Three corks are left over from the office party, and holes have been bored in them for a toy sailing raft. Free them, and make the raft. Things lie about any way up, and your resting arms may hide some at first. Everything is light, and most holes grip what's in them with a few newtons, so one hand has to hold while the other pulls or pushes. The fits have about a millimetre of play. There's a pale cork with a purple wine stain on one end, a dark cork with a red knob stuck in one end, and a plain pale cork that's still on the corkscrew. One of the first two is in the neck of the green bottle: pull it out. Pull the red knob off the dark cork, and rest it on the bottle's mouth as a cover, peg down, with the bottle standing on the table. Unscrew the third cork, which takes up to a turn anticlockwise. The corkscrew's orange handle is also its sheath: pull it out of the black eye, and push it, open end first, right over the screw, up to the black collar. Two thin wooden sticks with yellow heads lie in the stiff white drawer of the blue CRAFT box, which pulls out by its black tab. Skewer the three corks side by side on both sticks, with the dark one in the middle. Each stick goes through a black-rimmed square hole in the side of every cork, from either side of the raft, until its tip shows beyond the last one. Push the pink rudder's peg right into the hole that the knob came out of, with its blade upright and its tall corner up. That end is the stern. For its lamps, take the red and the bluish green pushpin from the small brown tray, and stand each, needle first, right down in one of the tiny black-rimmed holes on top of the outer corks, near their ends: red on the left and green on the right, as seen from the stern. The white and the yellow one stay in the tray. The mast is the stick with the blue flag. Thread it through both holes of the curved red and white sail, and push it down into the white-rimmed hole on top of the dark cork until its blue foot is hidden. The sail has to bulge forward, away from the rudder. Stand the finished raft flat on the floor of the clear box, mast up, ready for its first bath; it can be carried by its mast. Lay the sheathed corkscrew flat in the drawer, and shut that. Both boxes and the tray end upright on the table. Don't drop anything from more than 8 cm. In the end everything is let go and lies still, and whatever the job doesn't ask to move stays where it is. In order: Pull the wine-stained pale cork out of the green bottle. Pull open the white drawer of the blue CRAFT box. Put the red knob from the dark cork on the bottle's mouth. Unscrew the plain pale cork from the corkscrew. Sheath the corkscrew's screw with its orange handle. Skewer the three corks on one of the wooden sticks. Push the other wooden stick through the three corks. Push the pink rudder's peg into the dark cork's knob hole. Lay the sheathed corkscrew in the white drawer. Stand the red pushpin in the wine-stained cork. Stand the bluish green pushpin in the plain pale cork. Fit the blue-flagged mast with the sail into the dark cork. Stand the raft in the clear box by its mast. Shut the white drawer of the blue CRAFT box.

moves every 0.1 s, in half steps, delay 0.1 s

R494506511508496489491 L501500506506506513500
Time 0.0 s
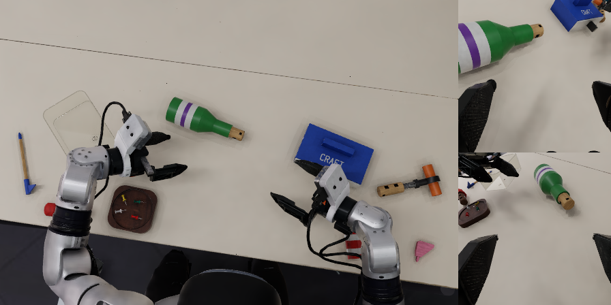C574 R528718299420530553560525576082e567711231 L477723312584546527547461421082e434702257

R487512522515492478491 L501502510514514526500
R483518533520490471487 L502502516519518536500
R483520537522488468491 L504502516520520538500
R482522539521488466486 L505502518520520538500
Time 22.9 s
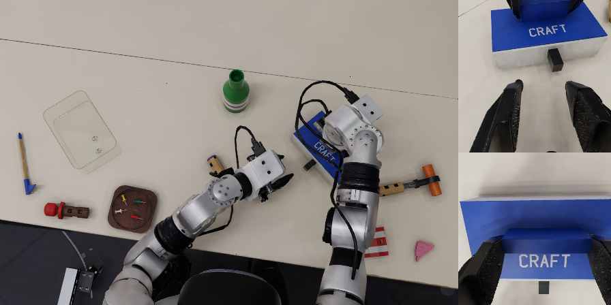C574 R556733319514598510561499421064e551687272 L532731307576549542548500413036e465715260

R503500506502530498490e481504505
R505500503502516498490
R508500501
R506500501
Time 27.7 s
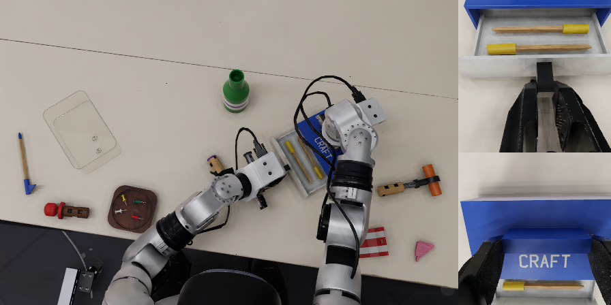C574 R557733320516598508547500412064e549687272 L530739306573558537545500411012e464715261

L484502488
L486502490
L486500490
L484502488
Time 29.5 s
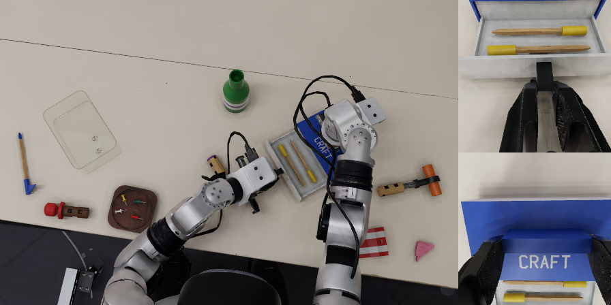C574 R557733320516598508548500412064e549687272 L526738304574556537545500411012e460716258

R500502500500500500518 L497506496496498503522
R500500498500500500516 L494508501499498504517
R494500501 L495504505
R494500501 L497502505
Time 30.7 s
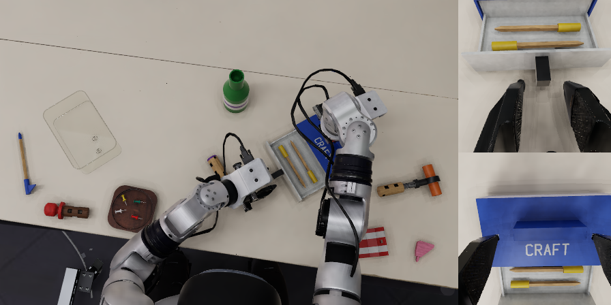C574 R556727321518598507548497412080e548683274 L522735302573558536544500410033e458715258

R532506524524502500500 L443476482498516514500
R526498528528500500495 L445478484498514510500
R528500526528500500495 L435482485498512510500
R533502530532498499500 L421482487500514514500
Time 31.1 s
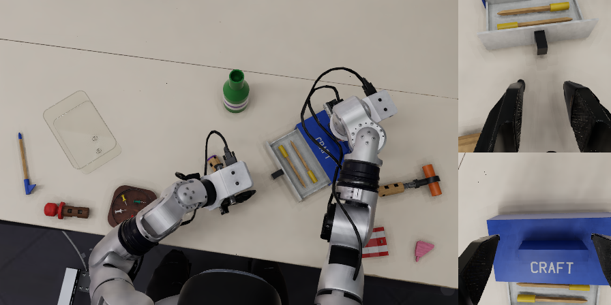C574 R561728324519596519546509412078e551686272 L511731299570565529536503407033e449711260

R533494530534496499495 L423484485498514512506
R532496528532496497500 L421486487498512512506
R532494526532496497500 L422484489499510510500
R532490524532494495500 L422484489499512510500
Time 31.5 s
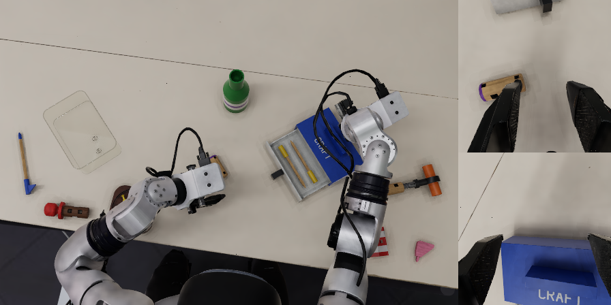C574 R566728329518591538547526416073e554692268 L497730297565572523528505404038e437703259

R533488519532494495500 L422484491502512512500
R531486520532492495500 L420484494502510512500
R527486516531492493493 L419484496502510514500
R526484512529490494493 L417484498502510514500
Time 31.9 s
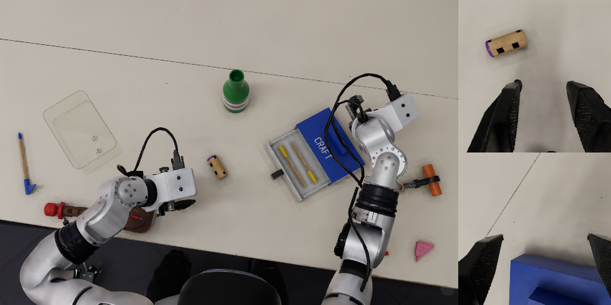C574 R571727333517582555551540424072e558695265 L482728294560578517520506402038e427695253

R526482512529490494500 L417484500502510514500
R524480511527488492500 L413486501502510516500
R519482507527486492500 L411484503505510518500
R517480504527486490500 L411484503503510520500
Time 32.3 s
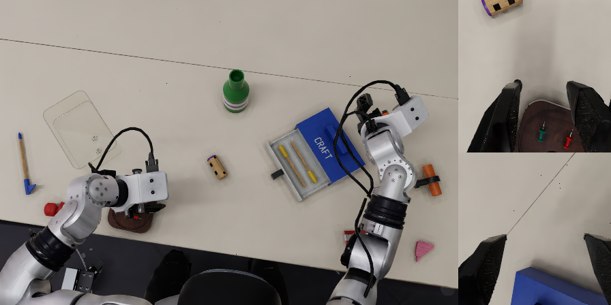C574 R574724335515571569558550436067e561698260 L468728291554583511513505401038e422686247

R516478502527486490493 L410484505503510522505
R510476501525484490493 L408486504502510524505
R510476499525484490495 L407488502502510524500
R505478495523482491495 L407488502500512526500
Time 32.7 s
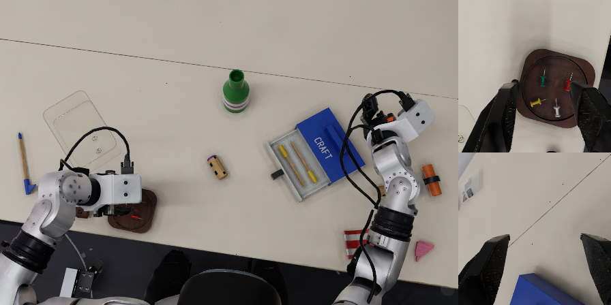C574 R576721336511558580566556450061e564700256 L454727290544590506505505400042e420680243

R503478491523480491500 L407488500498512529500
R501478492521482491500 L413488501498510527500e500456500
R496478488521482491500 L411490497497508523500e500458500
R492480485519480491500 L411492497497506521500
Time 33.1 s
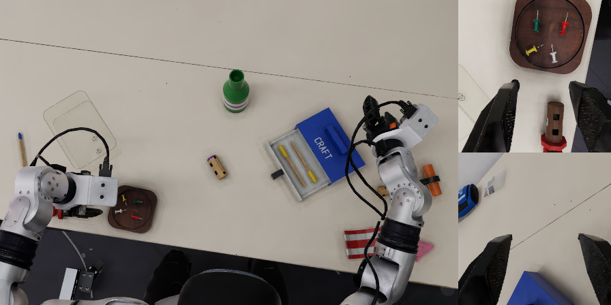C574 R575717335503547588574559466057e567702251 L439726288530595501496502400042e419675242

R494478485519480491500 L415494497498506516500
R491480481517480491493 L410494495500504512500
R485484478515478492493 L406498494501500508500e501492508
R484484476515478492495 L406498494e502498514
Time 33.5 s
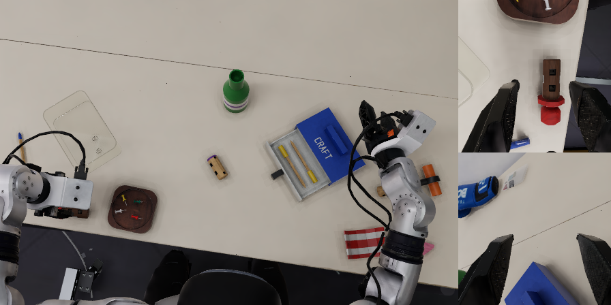C574 R571715332492538592580558483053e569703246 L426726288523597499492501400042e420673243

R476484471517472489495 L413516489
R468486462517466489500 L421534487
R461486455517462489500 L443530484497498505500
R456488452515460490500 L461512484495496507500
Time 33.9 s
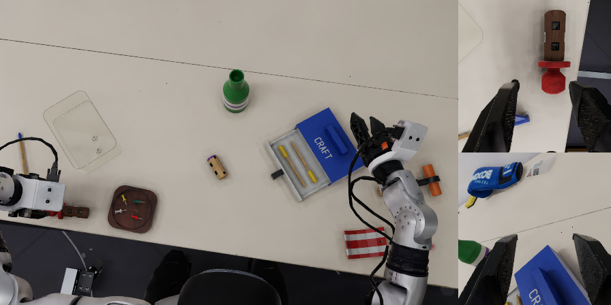C574 R565713327475530592584554505047e572703241 L414730288524597502492504400042e420677246

R454490446513460492500 L478498485495496507500
R453494444511460492500 L485494494e501478504
R452496438509460495500 L487494496e501476504
R454498438507460495500 L490492498
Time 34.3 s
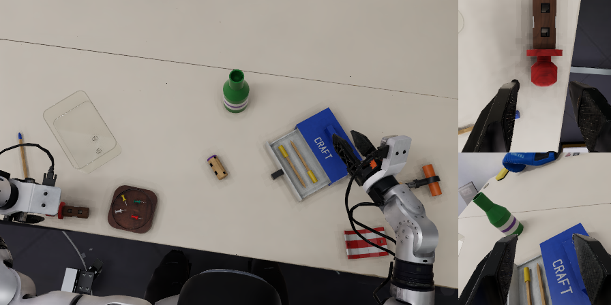C574 R554712318452526584581550530047e574702235 L411731286522598498492500400042e421678247

R473498457505476495500 L493498497
R475498455504476497500 L492494501
R470502446504472497500 L494494503
R479502455502476498500 L498496502
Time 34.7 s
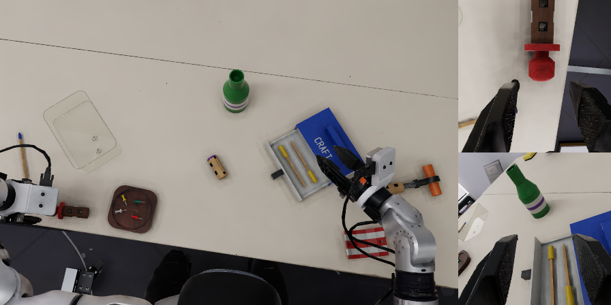C574 R546712308436525573573548548047e576701231 L410731285521598498493500400042e420677247

R482500458502478498500
R484502458500480498500
R485504456500480498500
R489502465500484498500 Le501488506
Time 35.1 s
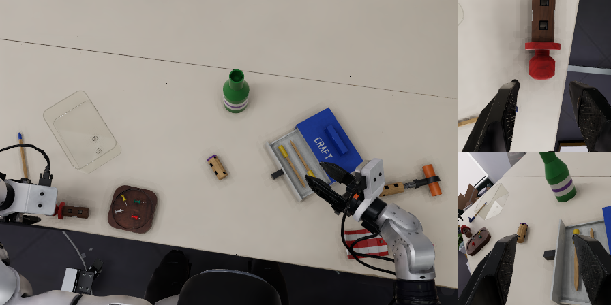C574 R540713300425524562565548559047e577699227 L410731285521598499493500400042e420676248

R492502475500490498500 Le501486506
R495504481500492498500 L501504496
R498504484500494498500 L499506496
R500504488500496498500
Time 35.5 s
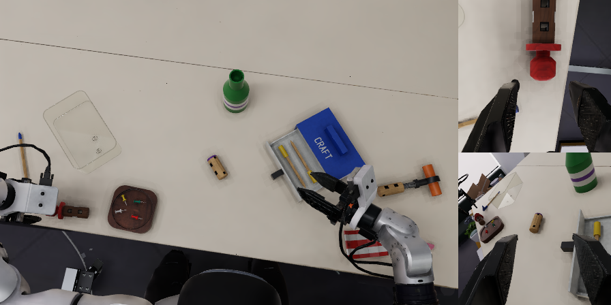C574 R536713296420524554559549565047e577699226 L410731286521598498493500400042e421675248

R501504490500498498500
R501506490500498498500
R501504490500496498500
R503504493
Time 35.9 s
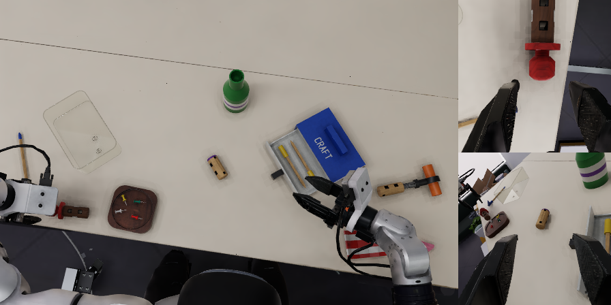C574 R534713293417524551556549567047e577699226 L410731285521598498493500400042e421675248

R508502497
R512500500
R512500502
R512502502
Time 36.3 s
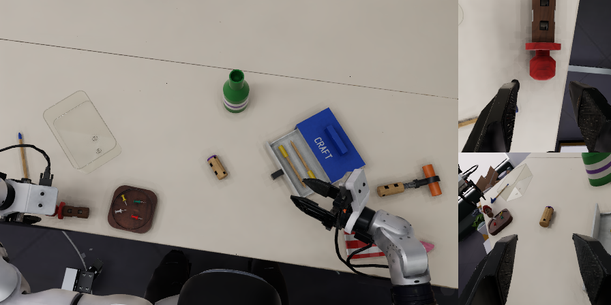C574 R533714292416525549554549568047e577699226 L410731286521598498493500400042e421675248

R514502502
R512500502
R509498503
R504500501
hold
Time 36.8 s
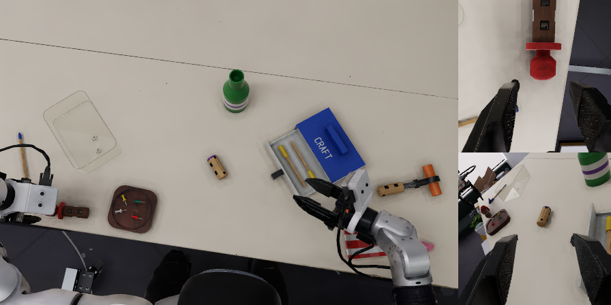C574 R535714293417525550556548568047e577698225 L410731286521598499493500400042e421675248

hold
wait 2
L504514499
L506526499
L507532495
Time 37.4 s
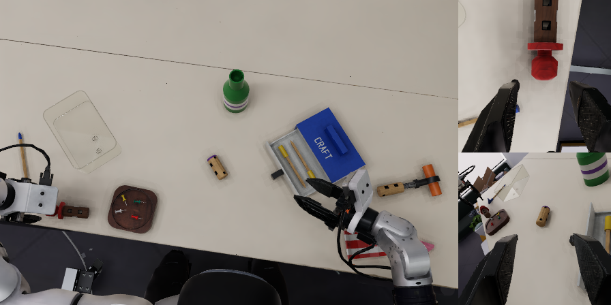C574 R535714293417525551556548567047e577698225 L410732286521598500493501400042e421675248

L505532491
L503528493
L503526493
L501522496
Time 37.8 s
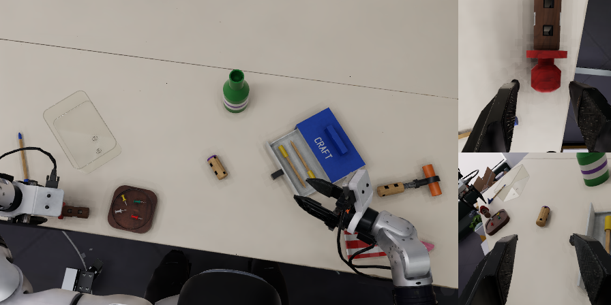C574 R535714293417525551556548567047e577698225 L412736286522598499493501400042e421677248

L501520496
L503520495
L501516496
L501514496
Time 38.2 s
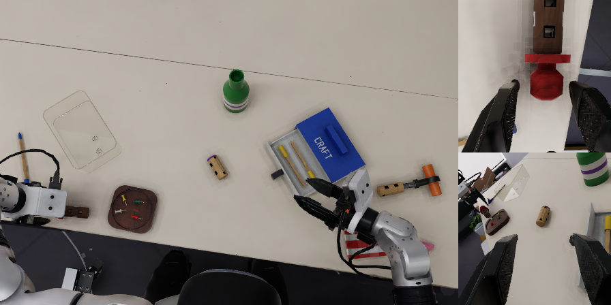C574 R535714293417525551556548567047e577698225 L412739286521598500493501400042e421678248

L503510495496500501460
L501506496498500500460
L502504498498500500471
L502504498498500500475
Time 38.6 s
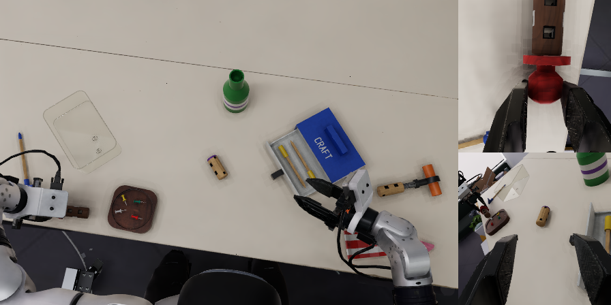C574 R535714293417525551556548567047e577698225 L412740286521598499494501400026e421679248

L499504496498500500475
L501504496498500500475
L502504498
L502504498
L502504498
L502504498
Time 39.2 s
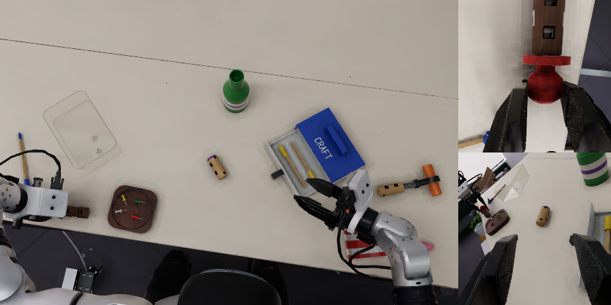C574 R535714293417525551556548567047e577699225 L412740286521598499494500400026e421678248

L502504498
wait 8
R481510509512498500500 L502478500504504499490
R464522517524498500500 L504452499508508499490
R447532524535496501500 L515438506520518497490
R442532529538494500500 L526434524534526495490
R440526531532494499500 L545442530538532494490
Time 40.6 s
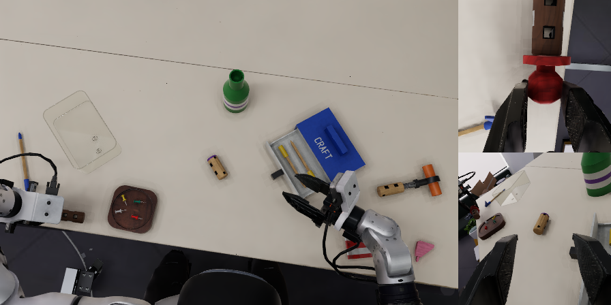C574 R529717296417516553555539574047e573705226 L411734283519598501488504401025e421671246

R440520529526494496500 L560446536539534492490
R460512516514496498500 L575448539541534492490
R479506507506498497500 L586458534539532488490
R490502501 L584468522533528489490
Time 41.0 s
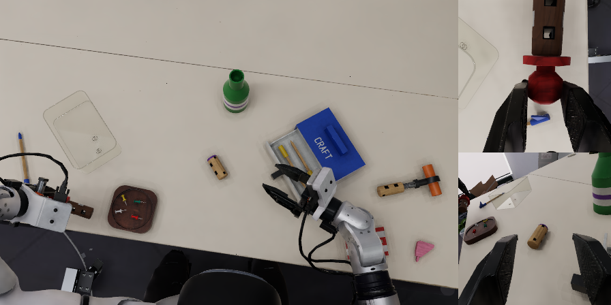C574 R521721300416510553554528579047e567710230 L420725289522596519468526409025e425656248

R490498499 L579474517527526492490
R492496499 L554484510520518497490e507480481
R492496499 L554486512518518501490
R492496499 L557486514519518503490
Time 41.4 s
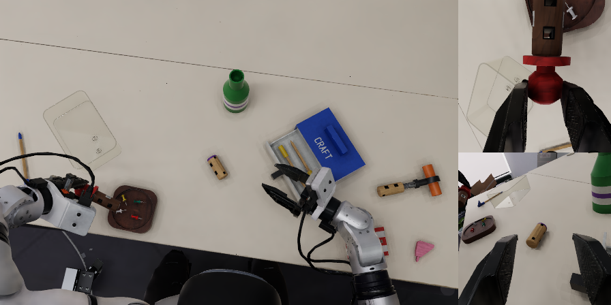C574 R521721301416511554554528579047e567710230 L435719293531589532456543421025e430648248

R494498499 L557486514518518501490
L559486517520518501490
L564486521520518501490
L566484525522518501490
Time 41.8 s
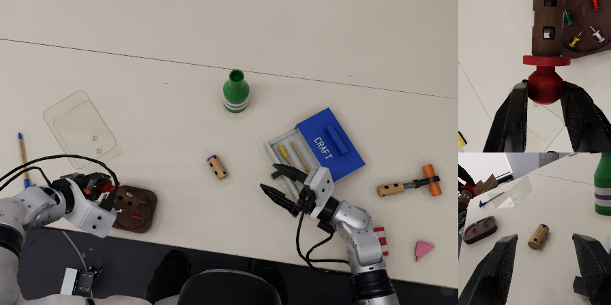C574 R520721300416510553554528580047e567711231 L446717296536585538448552432025e429647245

L571482526524520500490e482520490
L577480529526520500490e475532494
L575484525525520502490
L566494521519518505490
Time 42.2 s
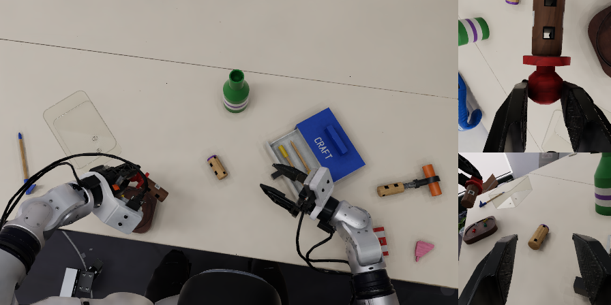C574 R520721300416510553553528580047e567711231 L460715300543579545441562447025e426652245

L573486530525520502490
L573482532526520500490
L572480534531520503490
L573480532531520503490
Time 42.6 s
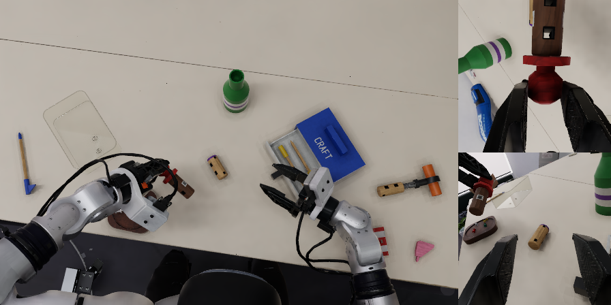C574 R520721300416510553553528580047e567711231 L473715303549573547437567461025e423663249

L567482530529518504490
L563488529527518504490
L567494526527520504490
L558496526525518502490
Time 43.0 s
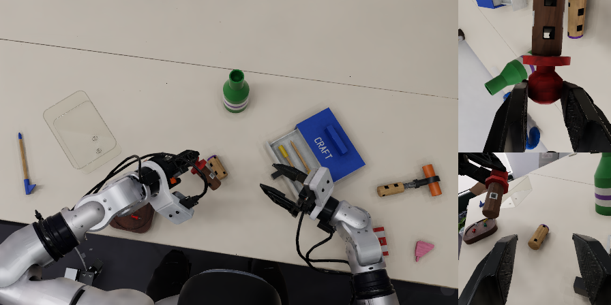C574 R520721300416510553553528580047e567711231 L487712308556565551434573481025e424678256

L552498525525516504490
L550498523525518502490
L549496519523518503490
L535494515518514501490
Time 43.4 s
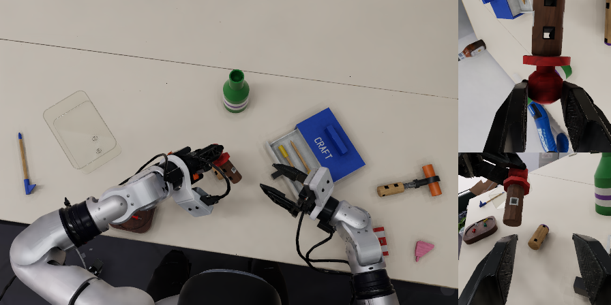C574 R520721300416510553553528580047e567711231 L497713311562558553433574497025e428686262

L530492512516512502490
L526492510516510500490
L526492510516510500490
L522490511514510500490
